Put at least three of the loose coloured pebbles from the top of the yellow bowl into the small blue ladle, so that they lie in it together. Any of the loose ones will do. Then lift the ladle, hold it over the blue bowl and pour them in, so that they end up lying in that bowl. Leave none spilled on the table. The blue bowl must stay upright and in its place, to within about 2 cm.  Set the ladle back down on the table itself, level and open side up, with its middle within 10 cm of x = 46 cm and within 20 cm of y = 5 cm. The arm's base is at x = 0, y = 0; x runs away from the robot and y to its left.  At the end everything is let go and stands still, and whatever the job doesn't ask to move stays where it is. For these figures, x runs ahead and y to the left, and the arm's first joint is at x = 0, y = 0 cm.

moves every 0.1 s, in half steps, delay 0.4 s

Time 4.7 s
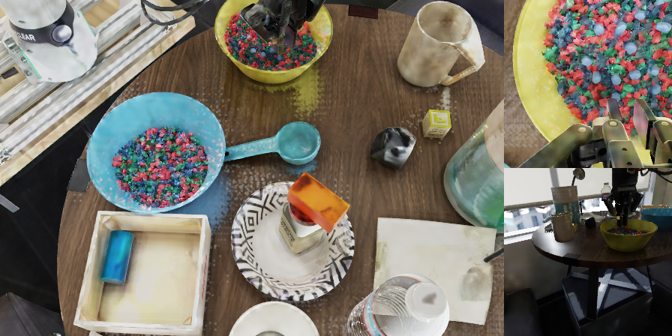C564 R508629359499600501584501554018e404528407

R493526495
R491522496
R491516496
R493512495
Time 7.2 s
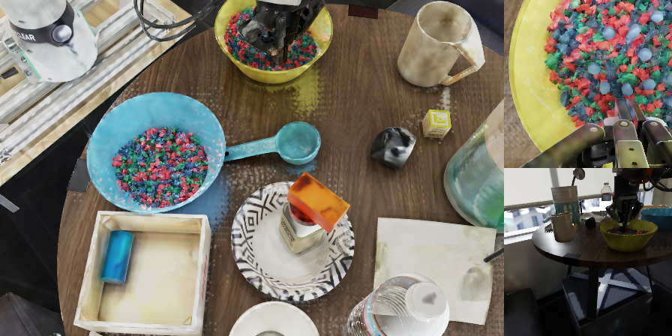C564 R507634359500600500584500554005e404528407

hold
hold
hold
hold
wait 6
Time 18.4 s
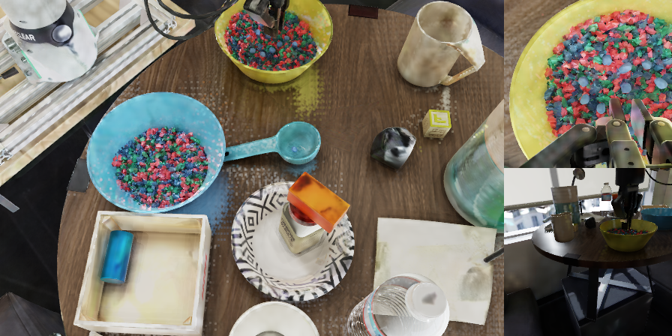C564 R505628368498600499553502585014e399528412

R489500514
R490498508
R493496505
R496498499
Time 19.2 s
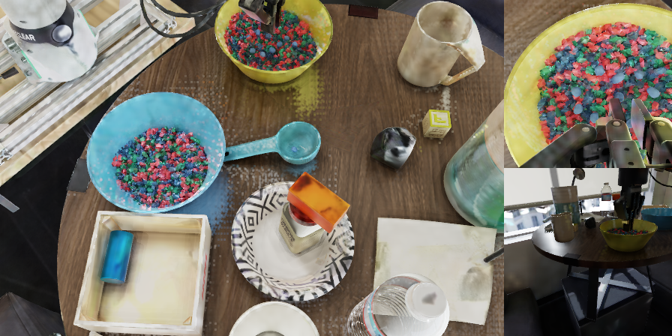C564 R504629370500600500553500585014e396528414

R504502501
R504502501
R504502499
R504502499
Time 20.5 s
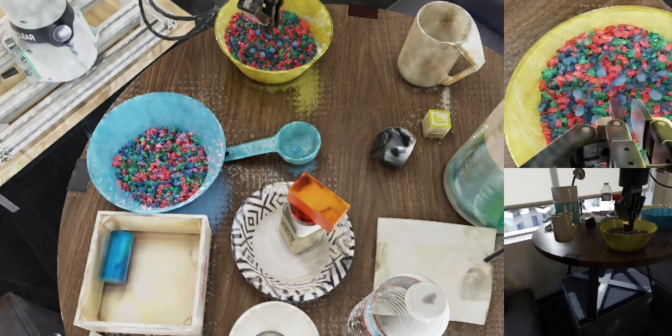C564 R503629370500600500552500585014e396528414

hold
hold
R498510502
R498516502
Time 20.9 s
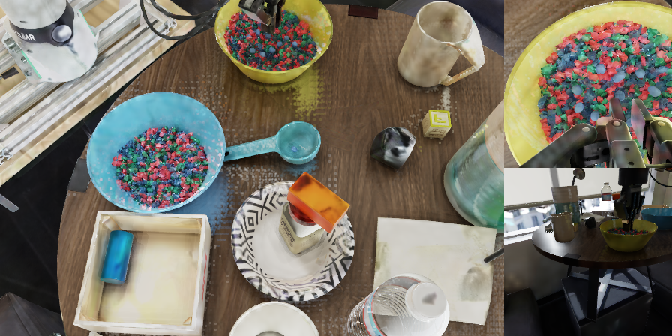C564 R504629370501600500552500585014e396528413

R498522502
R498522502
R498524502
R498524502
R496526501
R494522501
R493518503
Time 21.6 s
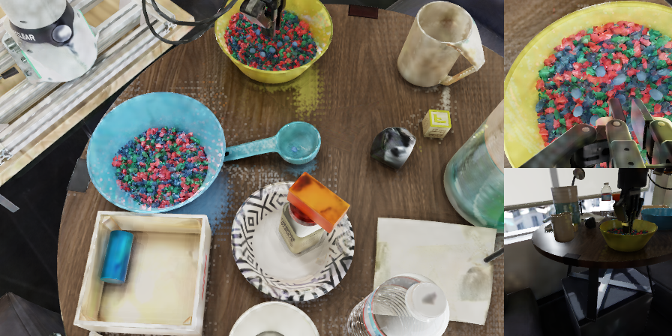C564 R504631370500600501552500585014e398528413

R493512503
R494508501
R494506501
R494506501
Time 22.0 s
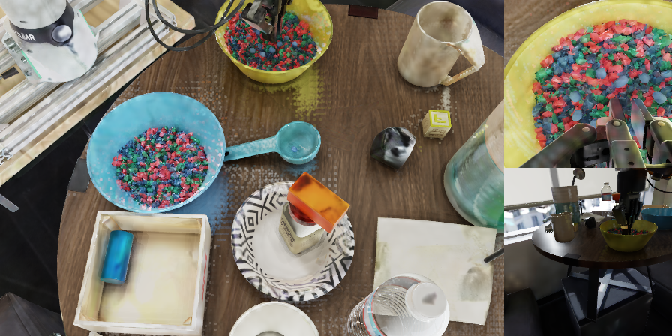C564 R505633370500600501552499585014e399528412

R493506503
R493504503
R493502503
R493502503
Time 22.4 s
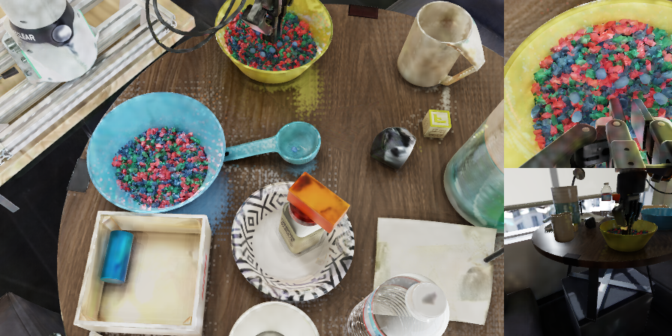C564 R505634370500600501552499585014e399528412

R493502503
R494502501
R494502501
R496502499
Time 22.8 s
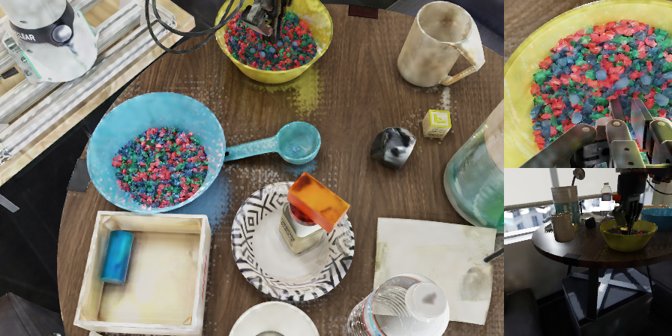C564 R505634370501600500552499585014e398528412

R496502497
hold
hold
hold
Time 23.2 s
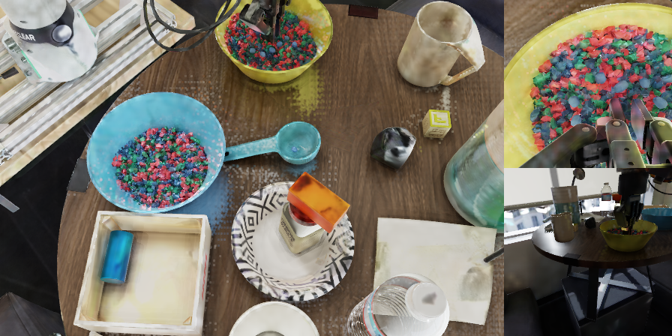C564 R504634370501600500552500585014e398528413

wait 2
R498502498502500502486
R498502498502500502486
R498502498502500502489
R500502500502502502493
R500502500502502502493
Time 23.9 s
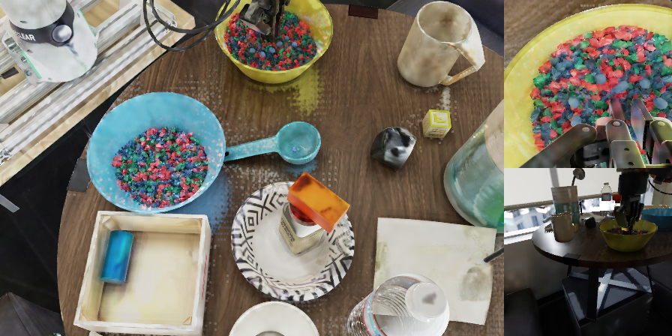C564 R504634370501600500553500585013e398528413

R500502498502500502493
hold
hold
hold
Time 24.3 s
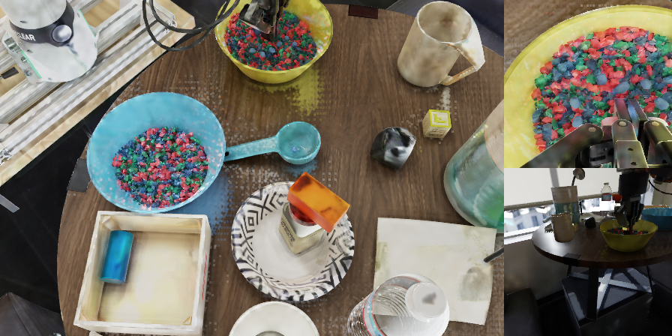C564 R504634370501600500553500585007e398528413

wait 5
R503480496
R503460494
R505426485500496500493
R513392474496492497493
R523396445493486495493
R527414424493482495493
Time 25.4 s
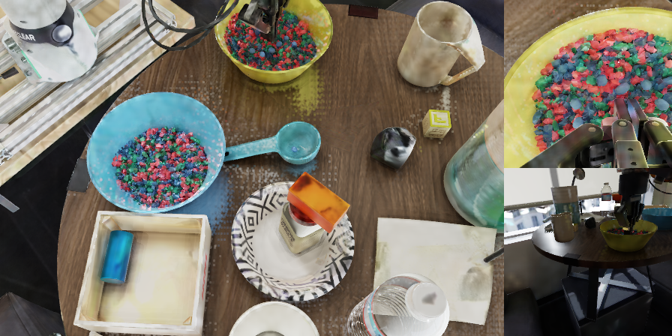C564 R503634370499600500553500585007e398528413

R529442410493482497493
R531468402494482497493
R537482401494480497493
R544490398496480497493
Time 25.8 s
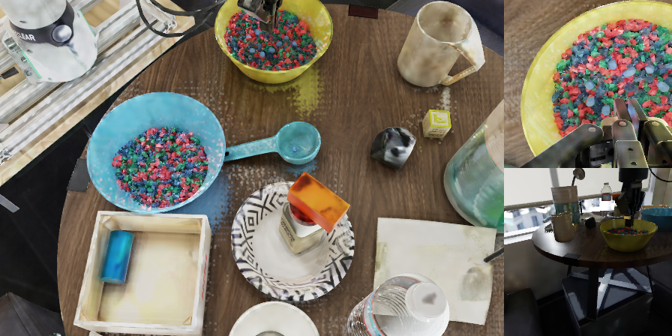C564 R503625366498600498551502586007e397528413

R548492397494480497493
R551492394495480495493
R553492392493480495493
R553498392493480495493
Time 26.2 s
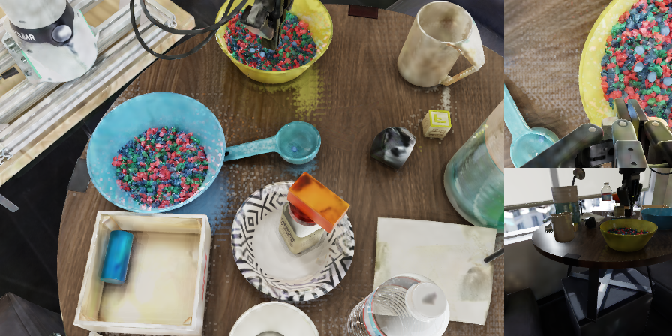C564 R503621353498600494545506589007e400528409

R553504394493478495493
R552508400493480495493
R547502425495484493493
R540514449495488493493
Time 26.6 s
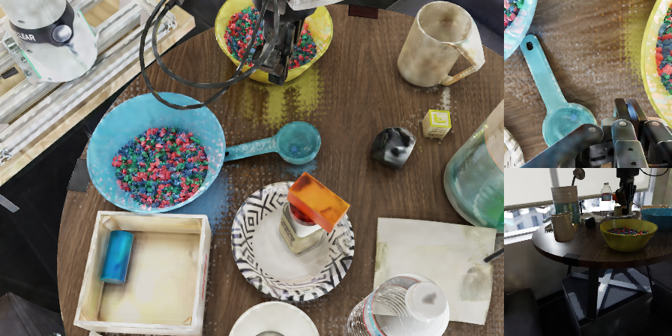C564 R506623338497600492539509592007e406529403

R535520468495490493493
R531524477495490493493
R528524483497492493493
R523520484497492493493
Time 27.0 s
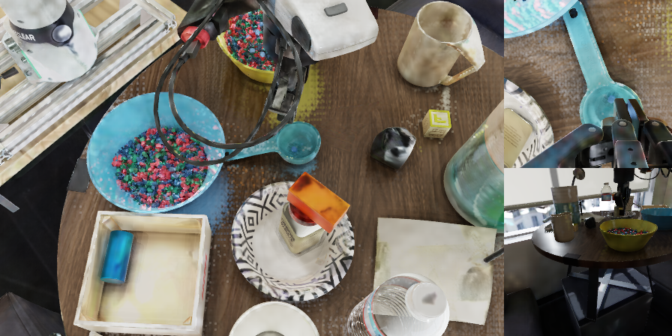C564 R508626326497599490533511594007e412530397

R521510488497492493493
R518504489495494493493
R518502491495494493493
R516504491495494493493
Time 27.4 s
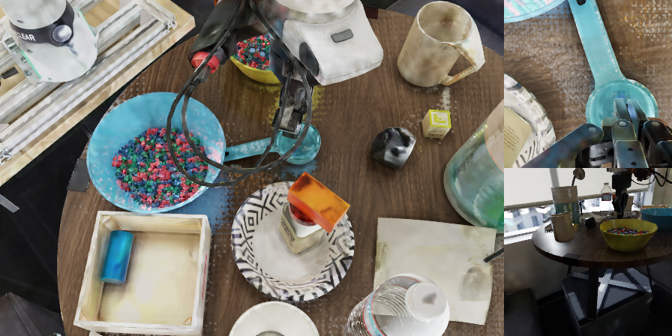C564 R510632324497599490532511594007e414532394

R516506493498494491493
R516508493498496491493
R516504493498496491493
R518498493497496493493
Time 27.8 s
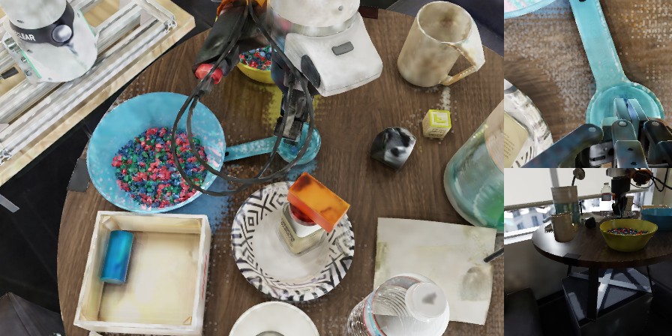C564 R510635324497599489531511594007e416532393

R518492493497496493493
R518488491495496493493
R520486492496496491493
R520486492496496491493
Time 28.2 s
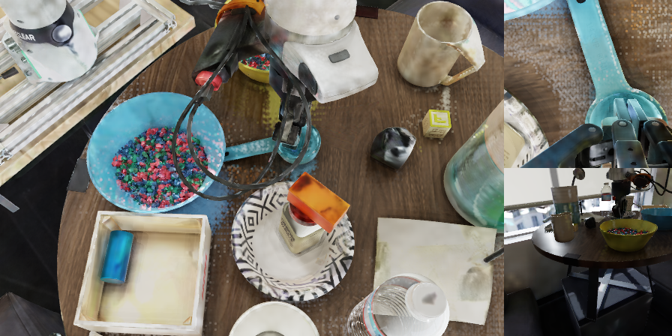C564 R510637324497599490531511595007e416532392

R515488495497496493493
R509492498
R504492501
R502494502
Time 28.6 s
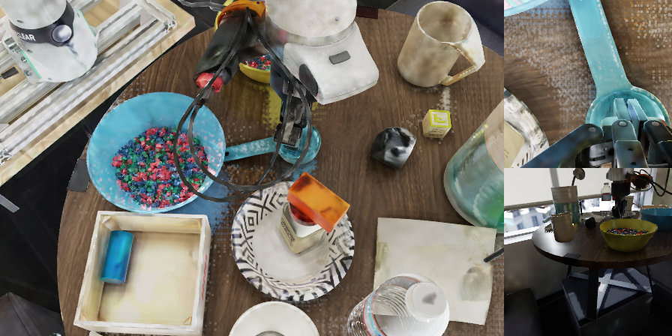C564 R511637323498599489531511595007e416533392

R500494502
R499496504
R499496504
R499498504
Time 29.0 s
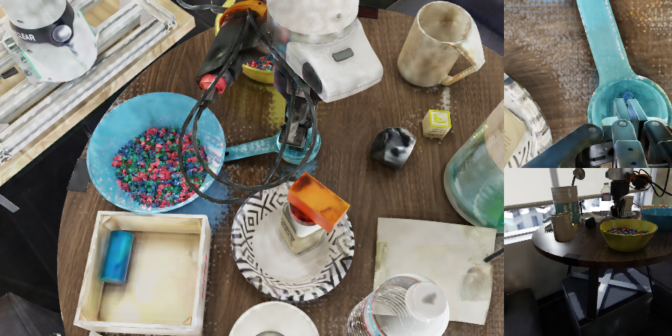C564 R512637322500599488529512595007e416533392

R499500504
R499502504
R497502504
R497502504
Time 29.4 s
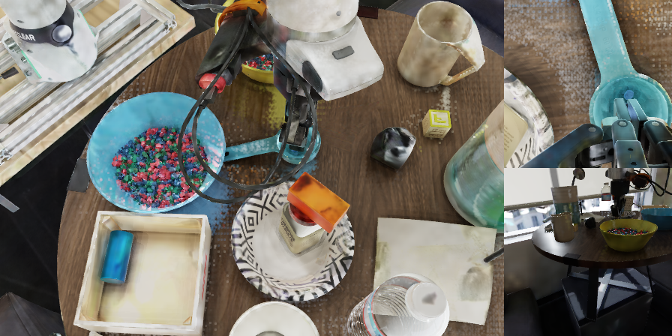C564 R513636322501599487529512595007e416532392

R497502504
R497502504
hold
hold
hold
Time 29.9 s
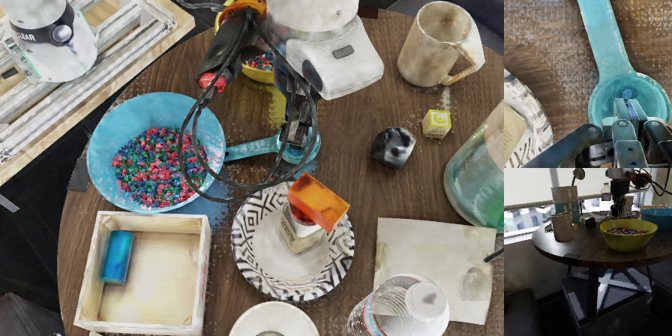C564 R513636322501599488529512595007e416532392

hold
hold
R498498500500500500514
R498498500500500500508
R500500500500500500507
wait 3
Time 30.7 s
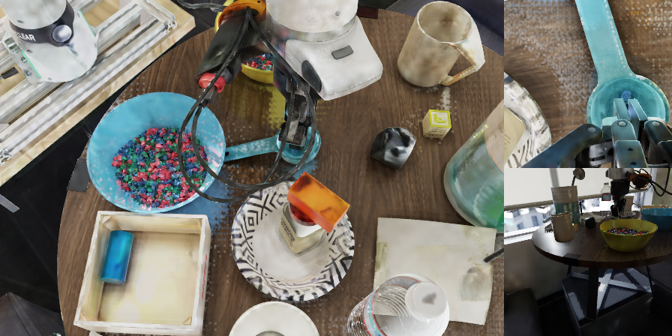C564 R513636323501599488529511595012e416532392

hold
hold
hold
hold
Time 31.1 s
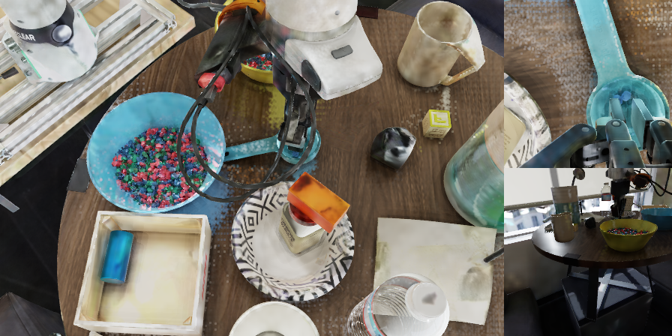C564 R512636323501599488529511595015e415532393

hold
R500482500
R500462500
R498430510502496500500
R501404518504494501500
R500412545504490501500
R499430567504488501500
R500456577504488501500
R496478587504488501500
R489490592506488501500
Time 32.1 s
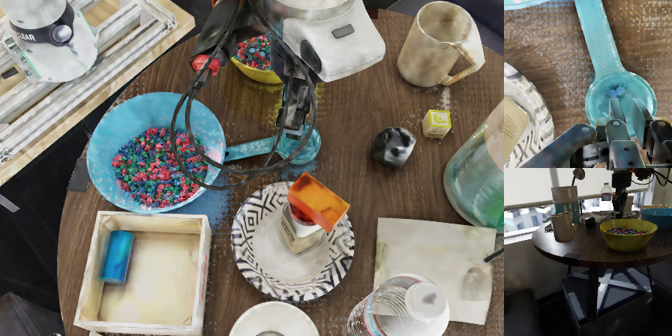C564 R511628325501599489528510596015e413531395

R485496589506488501500
R483496590504488501500
R482494592504488501500
R483492588504488501500
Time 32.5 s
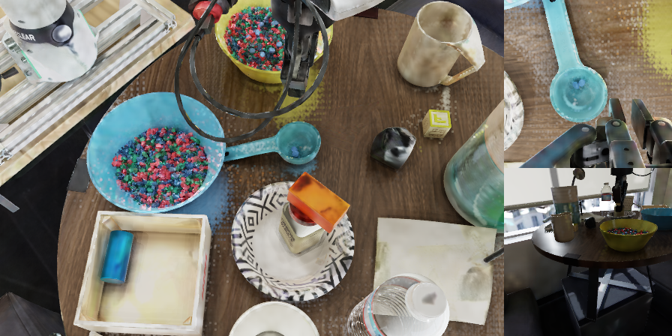C564 R512620336501600492522508597015e408529401

R483492590504488501500
R483490590502488500500
R484492586502488500500
R484504583502488500500
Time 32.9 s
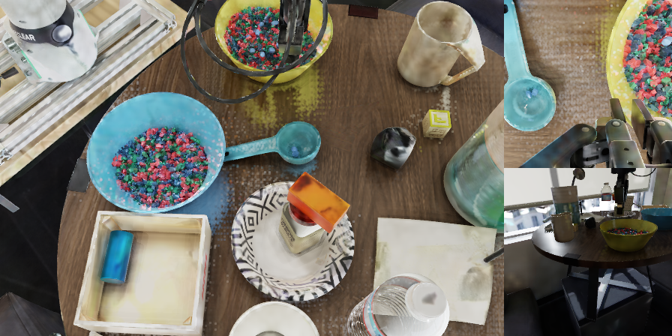C564 R510620350500600496515504599015e404528406

R486516573502490500500
R488524561502492500500
R491524547502492500500
R496516530
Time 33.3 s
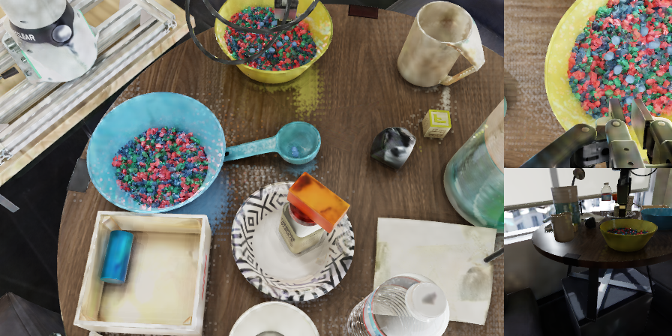C564 R508619364500600498509502600015e399528410

R503518517
R507518507
R509520506497500495500
R509522504497500493500
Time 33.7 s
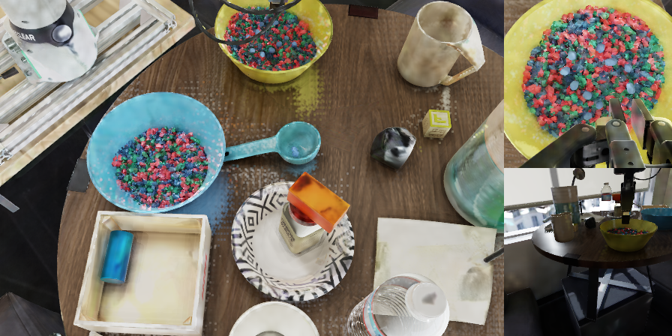C564 R506622374498600501504499600015e396528413

R509520504497500493500
R509520504497502495500
R509518504
R512514502
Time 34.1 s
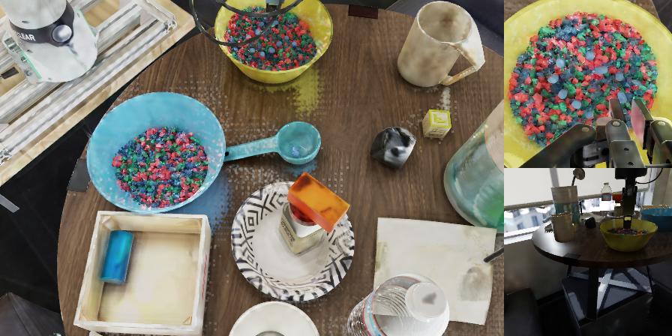C564 R505625376497600501503499600015e396528413

R514508501497502495500
R515504499497502495500
R515502499497502495500
R515500499
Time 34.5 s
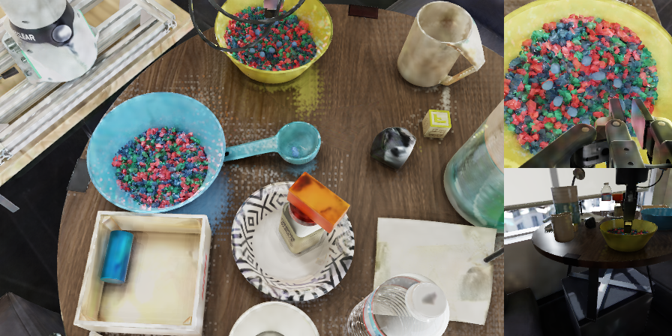C564 R504628377498600501503499600015e396528413

R515500499
R513500498
R508502500
R504502499
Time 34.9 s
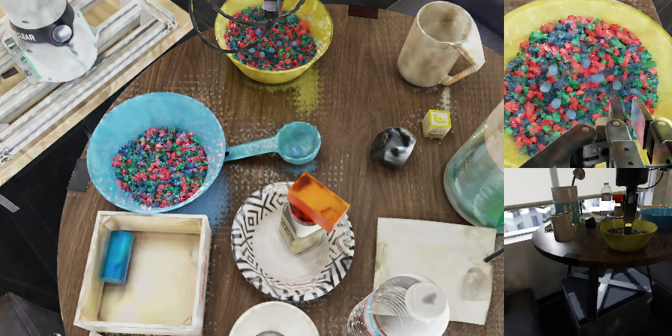C564 R504629377498600501502499600015e396528413

R501502496
R501502496
R501500496
R501500496
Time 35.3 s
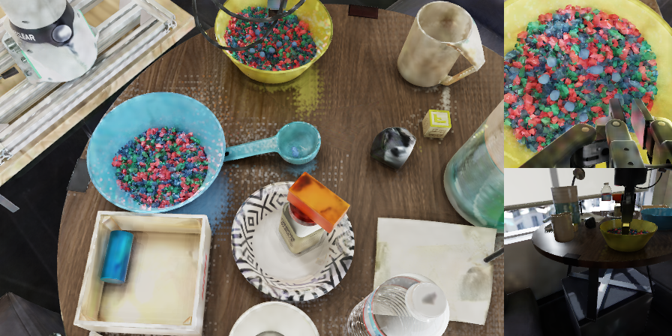C564 R506629377500600500503500600015e396528413

hold
hold
R488500490500496500500
R475500481500494500500
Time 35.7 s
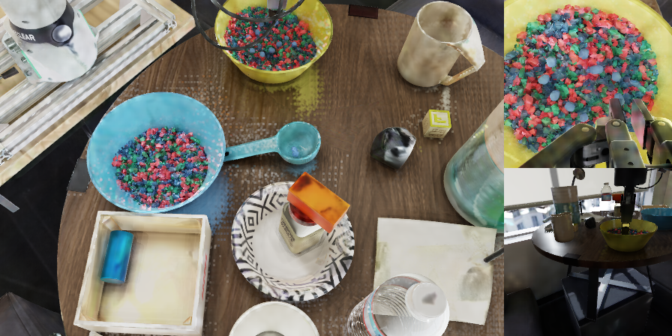C564 R506629377500600500504500600015e396528414

R462500474500490500500
R455498471500488500500
R454494473500488500500
R457492480498488498500
R462492485498490498500
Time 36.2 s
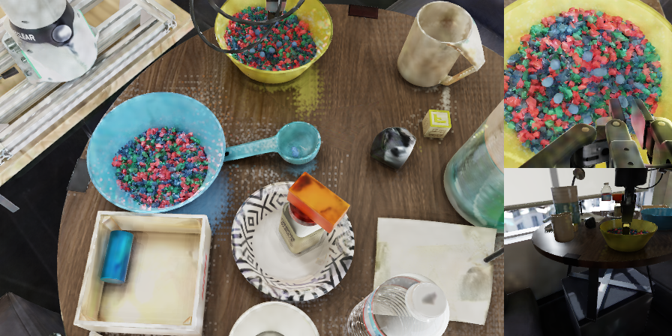C564 R505629376500600500503500600015e396528414

R469492492498490498500
R471492492500492498500
R473492491500492498500
R472494489500492498500
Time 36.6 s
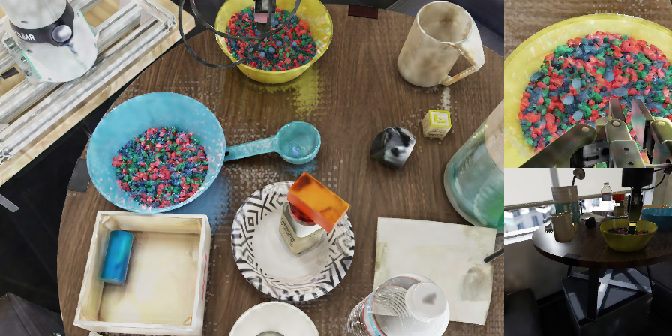C564 R501630372499600500500500600015e394528414

R472494489500490498500
R475494491500492498500
R481492494500492498500
R484492497500494498500
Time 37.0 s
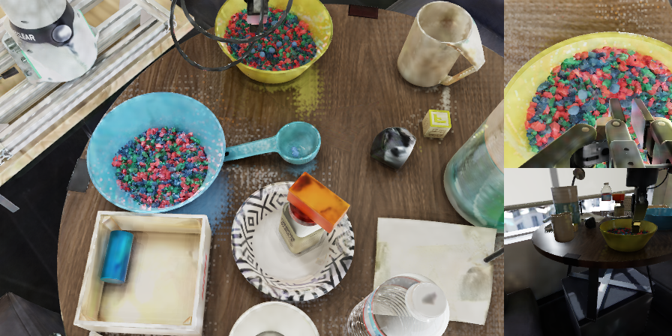C564 R498630371499600500498500600015e392528415

R488492500
R488492500
R488494500
R490494500
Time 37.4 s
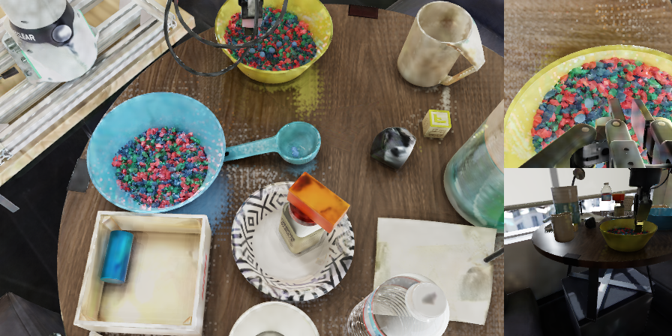C564 R496630369499600500497500600015e391528416

R491496502
R497496504
R499498506
R501500506
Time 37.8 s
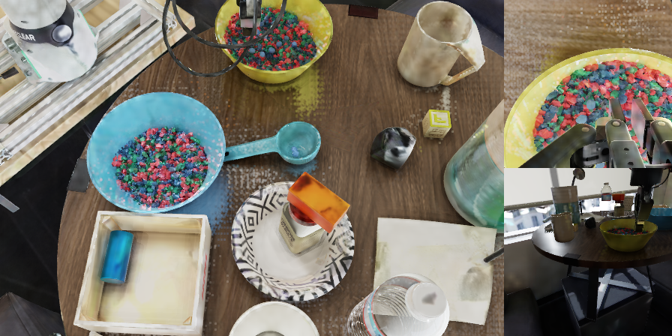C564 R496629369500600500496500600015e390528416

R503502505
R502502502
hold
hold
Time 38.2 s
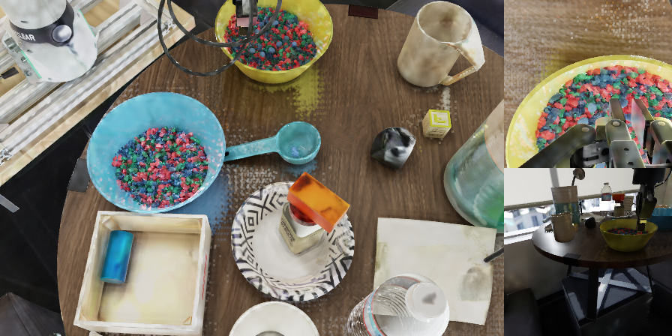C564 R495629369500600500494500600015e389528417

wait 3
R502510500
R502518502
R502522500
R504522501
R506522499
R509522498
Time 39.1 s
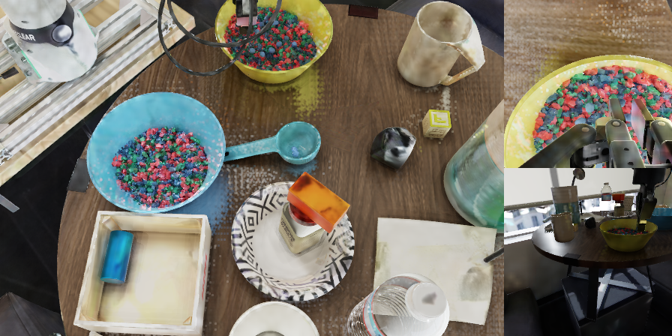C564 R495629369500600500495500600015e389528417

R509524496
R509520496
R509514496
R507512497
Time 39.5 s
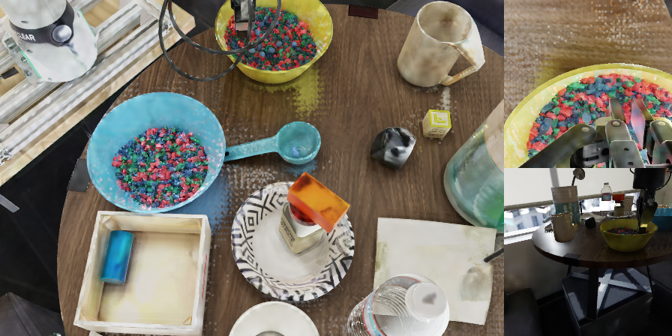C564 R494632370499600501494499600015e390528416

R507510497
R507510497
R504510499
R502508500
